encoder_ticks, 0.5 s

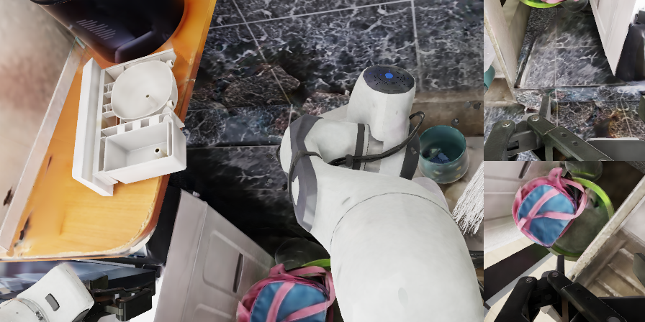R joints 4 9 12 -126 24 129 143, 487 -13 357, -16 32 -93, 54 -76 -36, 71. L joints 2 -89 10 -167 9 105 3, 241 274 589, 46 1 -89, 1 100 2, 88. Camera 165 -197 1218, 39 41 -83, 17 -91 -37
2091,2156,2181,610,2319,3513,3681,71,2065,1032,2161,152,2153,3245,2087,88

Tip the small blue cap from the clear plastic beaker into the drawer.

2114,2256,2158,650,2124,3543,3654,71,2065,1032,2161,152,2153,3245,2087,88
